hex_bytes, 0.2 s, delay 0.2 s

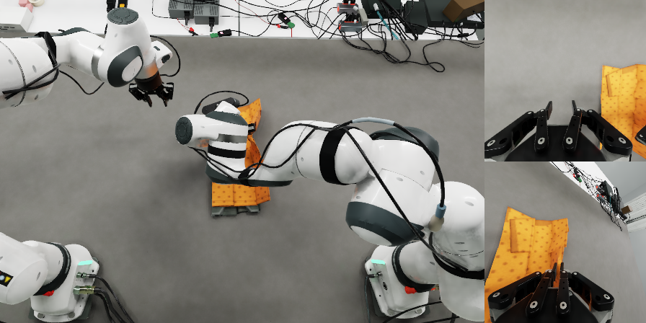R 45 907 491, 49 77 41, 84 -54 0, 11. L -264 848 569, 0 100 0, 100 0 4, 49. Camera 1023, 3 92 39, 100 -3 0

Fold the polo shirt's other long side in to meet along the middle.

8007888047828047CFFFF800800800800800800731
